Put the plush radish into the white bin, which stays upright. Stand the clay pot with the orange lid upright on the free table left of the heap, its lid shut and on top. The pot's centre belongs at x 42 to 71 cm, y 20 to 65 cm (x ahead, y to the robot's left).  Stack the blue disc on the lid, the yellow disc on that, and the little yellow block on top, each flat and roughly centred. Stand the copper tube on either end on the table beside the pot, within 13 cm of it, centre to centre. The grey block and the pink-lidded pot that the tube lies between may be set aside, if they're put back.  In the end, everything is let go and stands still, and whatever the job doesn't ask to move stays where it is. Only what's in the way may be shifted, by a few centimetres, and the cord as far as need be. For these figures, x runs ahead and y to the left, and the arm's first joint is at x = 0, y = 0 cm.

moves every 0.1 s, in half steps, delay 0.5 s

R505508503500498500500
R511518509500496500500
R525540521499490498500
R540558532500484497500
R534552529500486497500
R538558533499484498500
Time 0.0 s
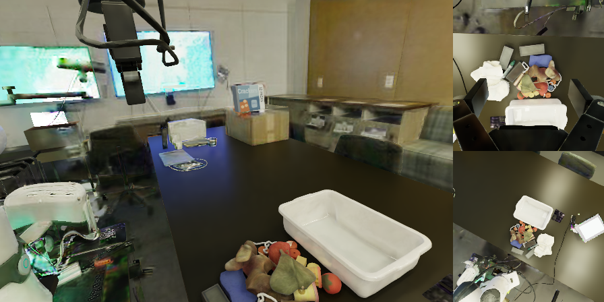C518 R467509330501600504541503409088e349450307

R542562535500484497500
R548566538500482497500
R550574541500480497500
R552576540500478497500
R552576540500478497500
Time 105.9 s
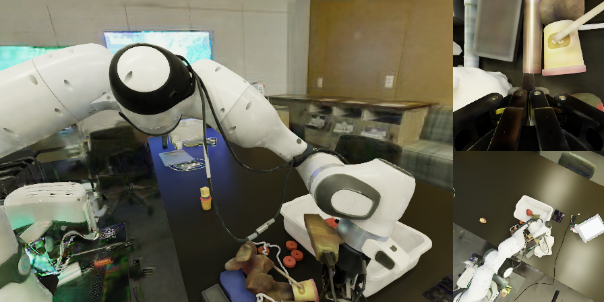C518 R548630347467595500487495401001e466507352

R498490491491506502500
R498490491491506502500
R498490491491506502500
R498490491491506502500
R498490491493506501500
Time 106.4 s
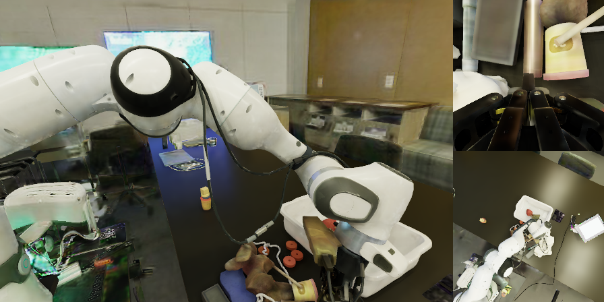C518 R547632347467594499488495401001e466508352

R496490493494504502500
R495492497
R495492497
R493492498
R493492498
R494494500
R494494500
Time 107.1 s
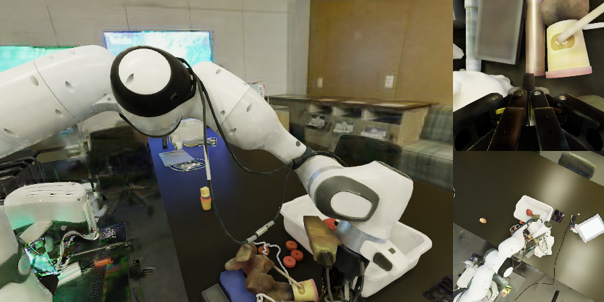C518 R548631346467594498485492401001e466508352

R494494500
R496494498
R496494498
R494494500
R494494500
R498494501498500501539
R501496504498500501539
R501498507498500501536
R501502510498500501527
R499506511500500503518
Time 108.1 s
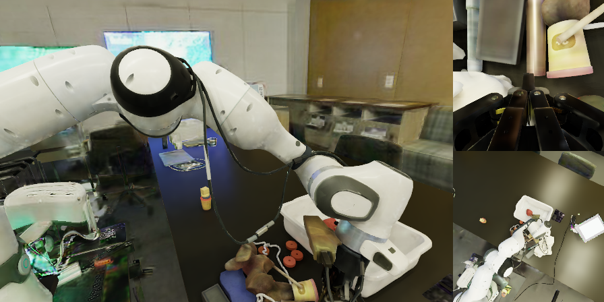C518 R548631346467594497485492402001e466508352

R496510511500500503508
R496510511
R496508508
R497506505
R495502504
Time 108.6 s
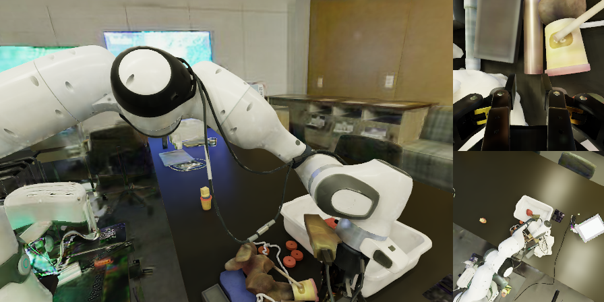C518 R548631347467594497484492402035e466508352

R497502503
R497502503
R497502503
hold
hold
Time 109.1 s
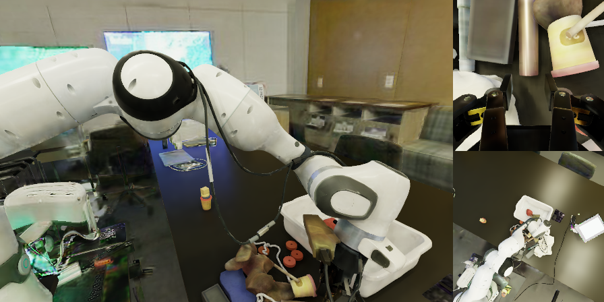C518 R548632348466594497485491402040e466509352

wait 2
R504502502500500500494
R508502501500500500494
R507506502
R504510499
R502516499
R499518498
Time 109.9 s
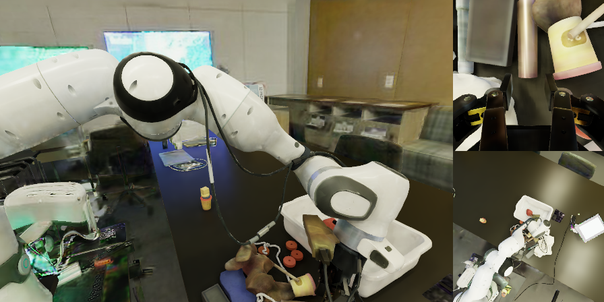C518 R548632348466594497485491402039e466510352

R497520500
R497518500
R497518500
R497516500
R499514498
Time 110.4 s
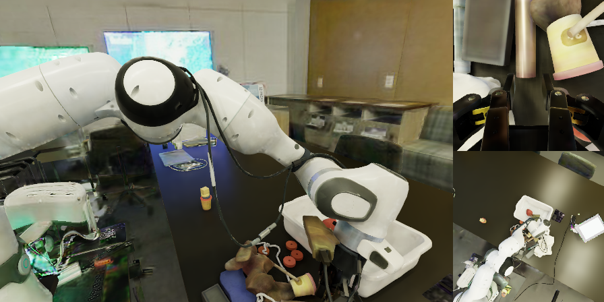C518 R548634349465594497485491402034e466512352

R502510499500500494500
R503508497500500494500
R503504497500500494500
R502502499
hold
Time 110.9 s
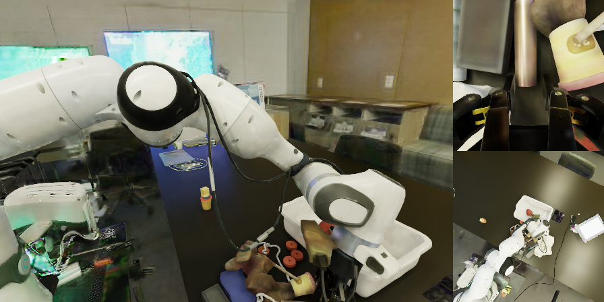C518 R546637349464593496485490402034e467513352

hold
hold
hold
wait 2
R496494501
R497494503
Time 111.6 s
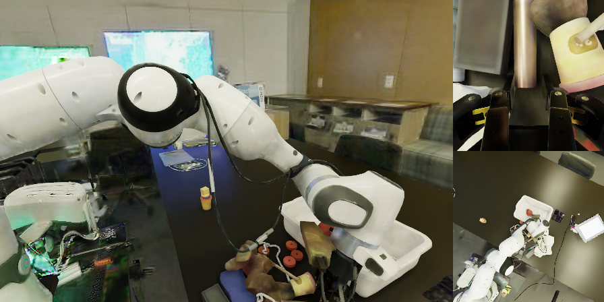C518 R546638349464593496485490402034e467514352

R498494501
R500494500
hold
hold
R501498502503500500467
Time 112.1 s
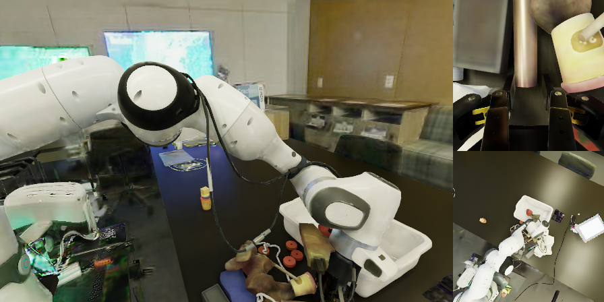C518 R546639349466594496485490402034e466513353

R501498502503500500467
R501498502503498500470
R502500499503498500476
R502500499503498500476
R502500499502498499476
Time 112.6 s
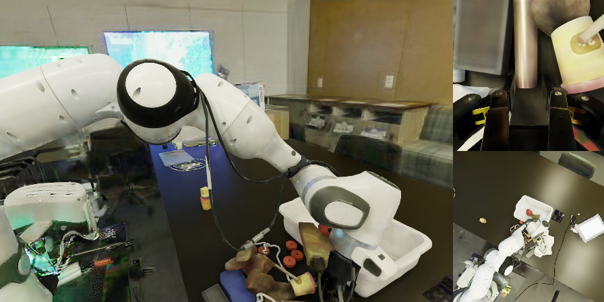C518 R546638349466594496484490402031e466512353

hold
hold
hold
hold
hold
hold
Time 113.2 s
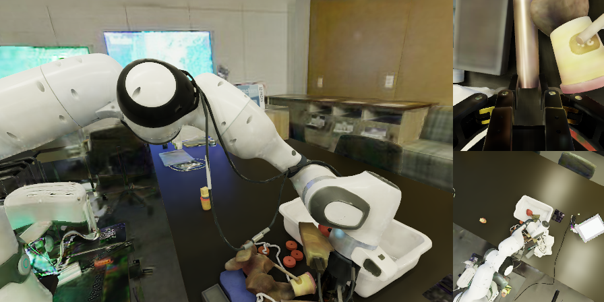C518 R546638349466594496484491402024e466512353

hold
hold
R496492498
R492484496
R490464498
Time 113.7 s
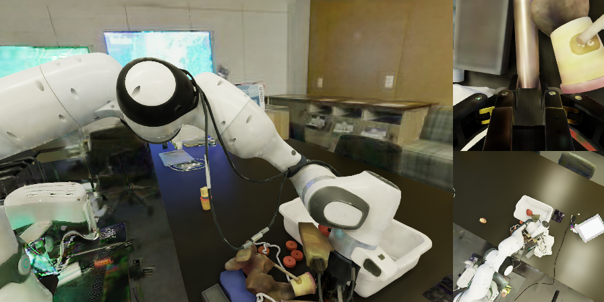C518 R546638349466594497485491402024e466511353

R489442499
R484414506
R476394509
R461376522
R448364531
R440364540500498506490
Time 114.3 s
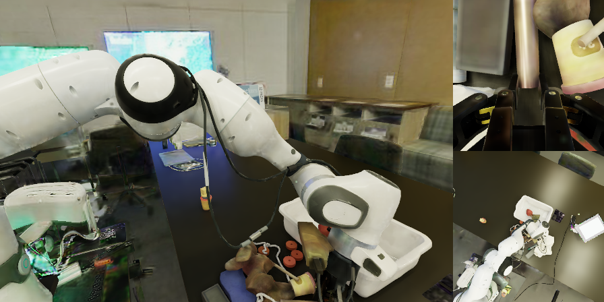C518 R545636349467594497485492401024e465509353

R436368546501496504490
R438394547504490499490
R439416546509484495490
R445448546515476487490e442404494
R452470545521472482490e447412484
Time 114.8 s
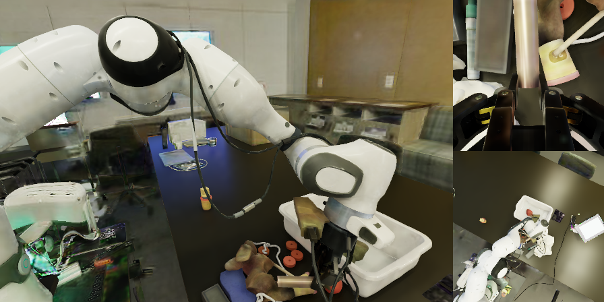C518 R544619353469595498485493401024e461495357

R456484550526468478490
R457486554528466477490
R461486559532466476490
R465484564532466476490
R467482564532466476490
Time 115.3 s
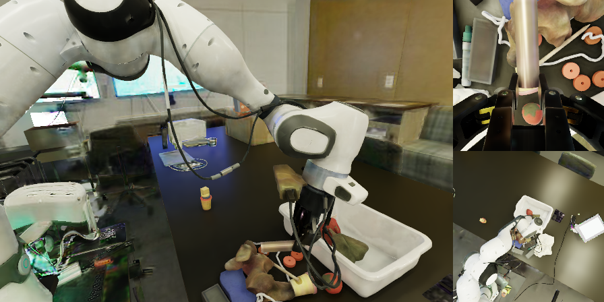C518 R535603366474597504495503400024e450476360

R469482563533466475490
R473482562533466475490
R475482560533466475490
R478480561533466475490
R480480561533466475490
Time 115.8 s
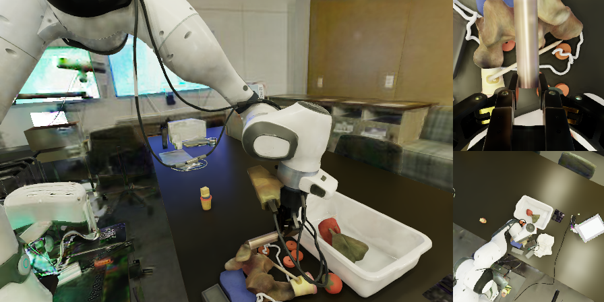C518 R527604377486598517519520404024e444467357

R482482562533466475490
R485482563532466473490
R485484563532466473490
R486484564532466473490
R487484566532466473490
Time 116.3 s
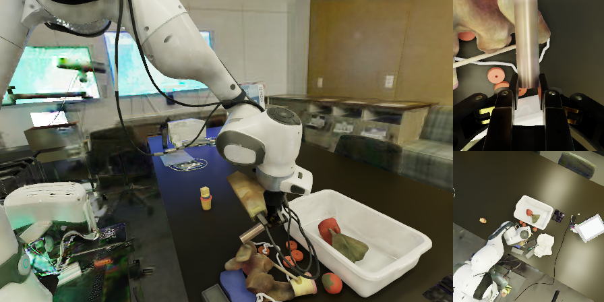C518 R520604390495594535544534417024e441461353

R490482566534468472490
R491482567535468473490
R493484569535466473490
R492486572536466475490
R492488575536466475490
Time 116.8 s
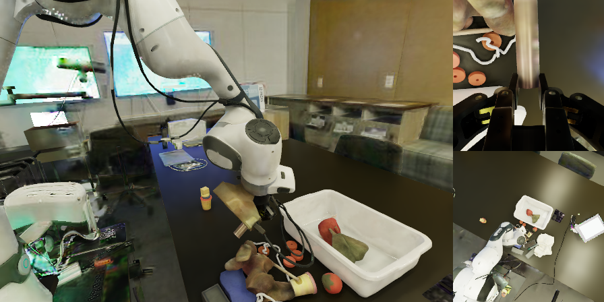C518 R514603401499586551564539434024e441460350

R493490576538466476490
R495492578539464475490e541534484
R499492579539466475490e545540486
R504492580541466474490
R508492582541468474490
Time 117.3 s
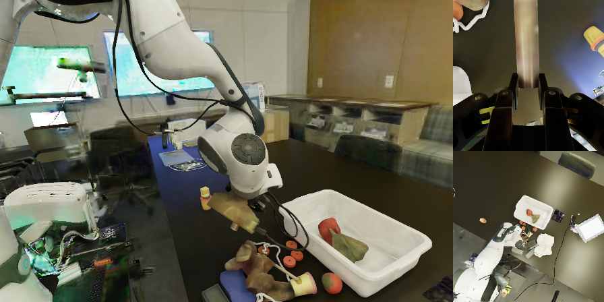C518 R508602413499574567584537461024e443461347

R509492586542468475490
R509498594540468477490
R507504601540470477490
R516504581530480483490
R517510582527482485490
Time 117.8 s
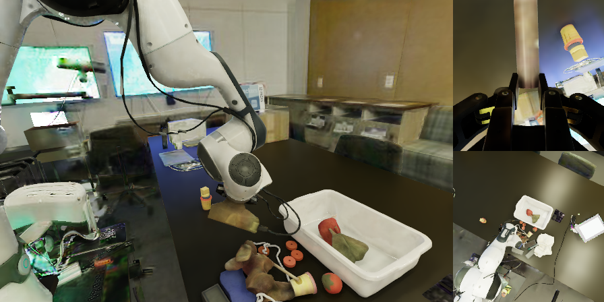C518 R500601424492562578595529486024e447464346

R516514588527484485490
R516514594527484485490
R511524600527484488490
R513528599525486489490
R516528591522488489490
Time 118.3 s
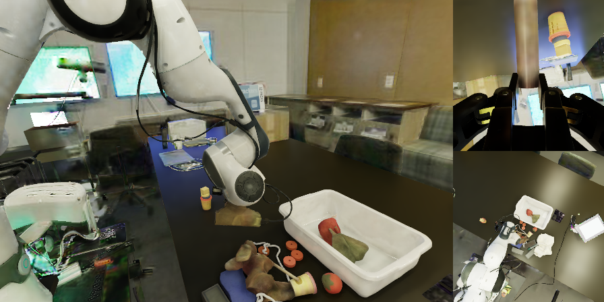C518 R494602437483549585598517510024e452471347

R522524576521490490490
R526522562518492493490
R530518551516494494490
R529516544515496496490
R528514539513496497490
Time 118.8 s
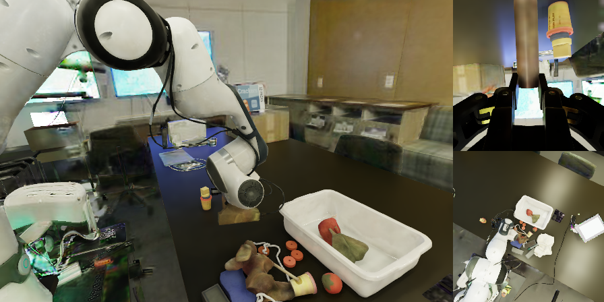C518 R490606451477541588597508522024e456480351

R527512535513496497490
R526510531512496498490
R525510523512496498490
R523512518509496498490
R522512513509498498490
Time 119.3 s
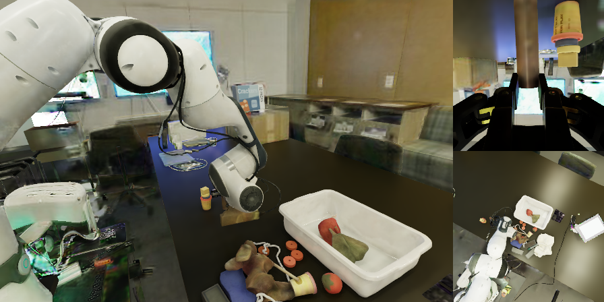C518 R489611459474537589596503527024e459488355

R523508512509498498490
R524502513507498499490
R527498514508498501490
R527496514508498501490
R524496513508498501490
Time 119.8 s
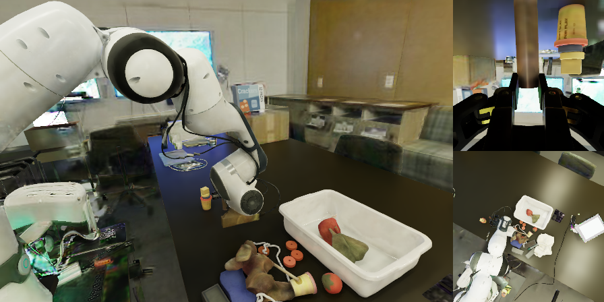C518 R489614461473536589596501528024e460491357

R523496512507498499490
R523496512507498499490
R523496512507498499490
R523496512507498499490
R523496512507498499490
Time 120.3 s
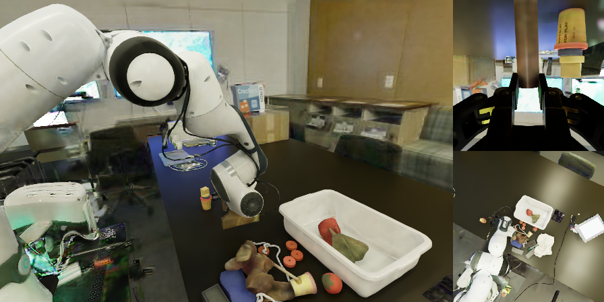C518 R489615461473536589596501528024e460492357

R523496512507498499490
R522498510506498500490
R518500506
R511502501
R507502496
R506500495
R506498495
R506498495
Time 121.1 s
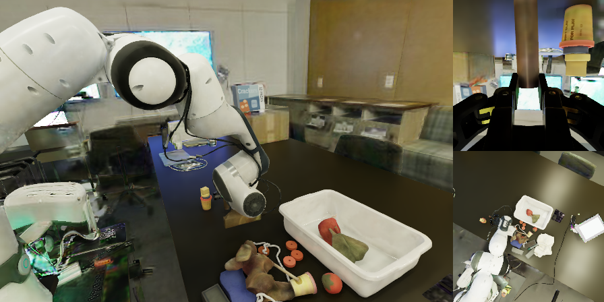C518 R490614463473534590596499529024e460494357

R505498496
R503498497
hold
hold
hold
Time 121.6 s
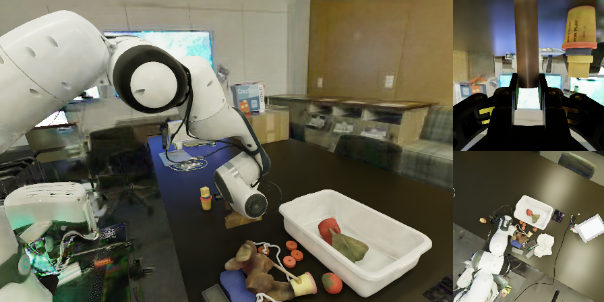C518 R491614463473533590596499529024e461495357

hold
R501504504
R504508507
R504514507
R501520504
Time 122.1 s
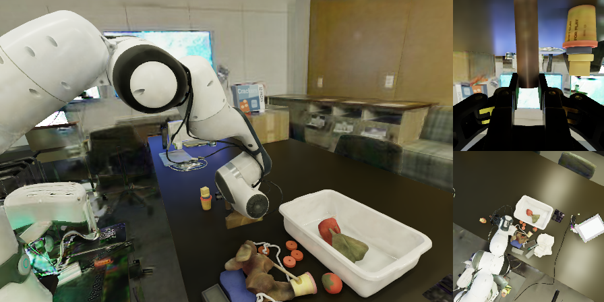C518 R492614463472533590596500529024e461495357

R498524504
R498518504
R498516501
R497514500
R497510500
R497508500
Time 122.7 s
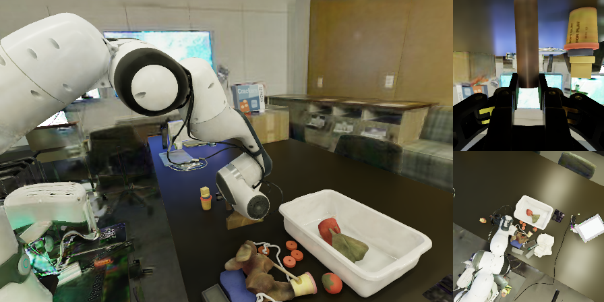C518 R492615463473533590596500529024e461496357

R498506501
R498504501
hold
hold
hold
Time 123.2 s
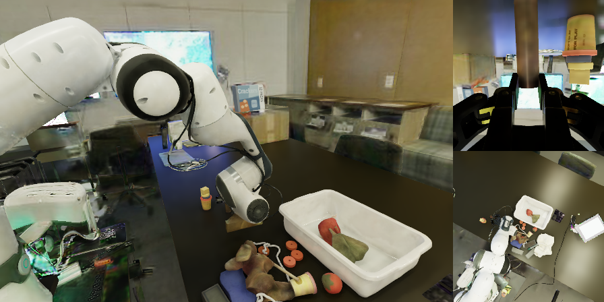C518 R492618463472533590596501529024e462498357

hold
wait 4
R501500502500502500537
R503500500500502500537
R503500500500502500537
R502500499500502500528
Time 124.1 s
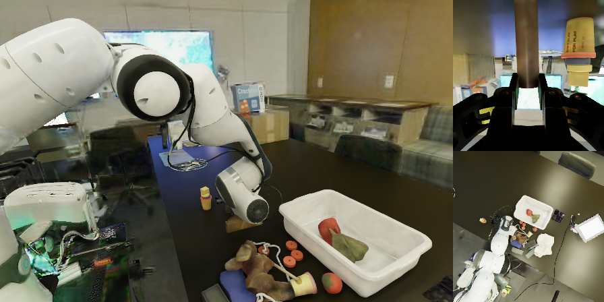C518 R491618463472533590596500529024e462498357

R500502500500502500518
R500502500500502500509
hold
hold
hold
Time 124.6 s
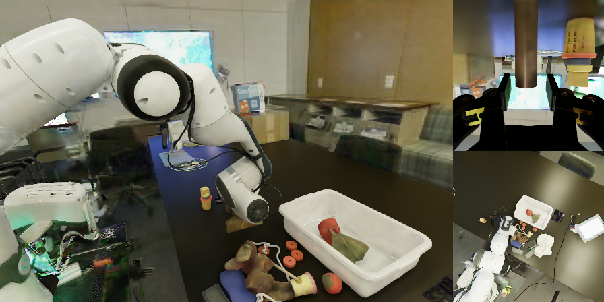C518 R491618463472533590596500530047e462498357

hold
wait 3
R497488497
R494476492
R494444490496500498500
R495412488490500498500
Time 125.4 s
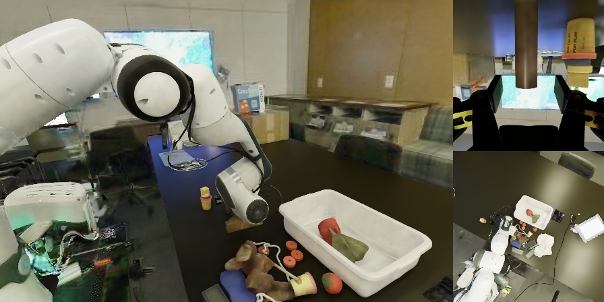C518 R492618463473533590596500529060e462498357

R497374487479500494500
R499348483468500493500
R494336477455500490500
R485334466446498488500
R481350459443498488500
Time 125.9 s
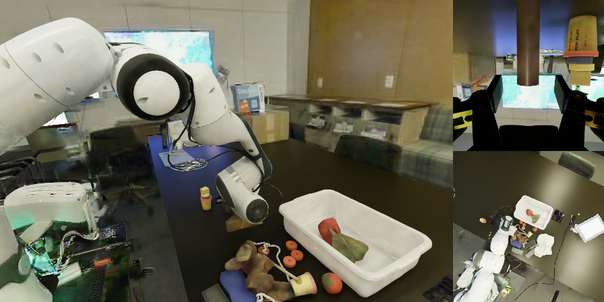C518 R492615463473533591596499529060e460494357

R480368451446500488500
R483404452457502492500
R486436452466504494500
R490472456476504496500
R492496462483504499500
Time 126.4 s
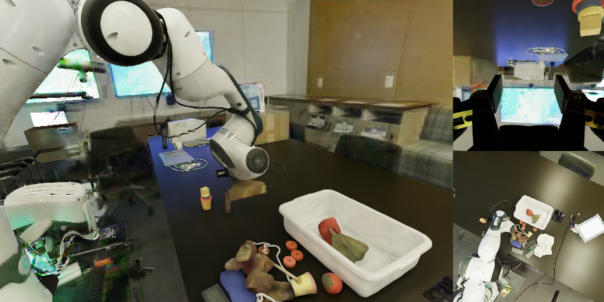C518 R495589464475552582595498530060e449473357

R494506471487504500500
R495508475490502501500
R496504480492502499500
R497502481492502499500
R496500483492502499500
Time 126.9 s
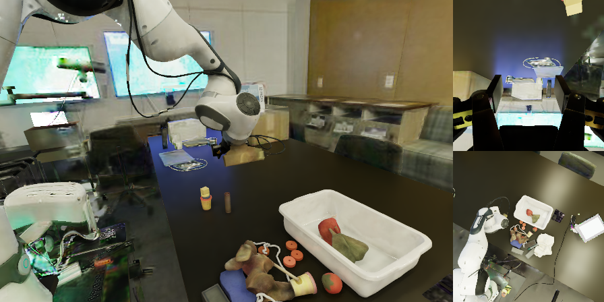C518 R494574461478565572595499530060e436459356

R497500484492502499500
R497500484492502499500
R497500484492502499500
R497500484492502499500
R497500484492502499500
R497498484494502500500
R495496488
R496496493
R498498494
